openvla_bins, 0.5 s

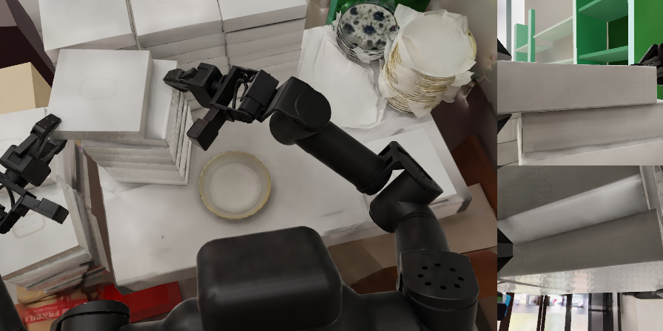R -161 -185 895, -83 -27 48, -31 -49 -82, 0. L -391 -78 865, 49 -81 32, 0 37 93, 43. Camera 1103, 0 -37 -93

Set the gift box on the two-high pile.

197 150 113 138 120 147 63 151 130 98 128 128 128 53
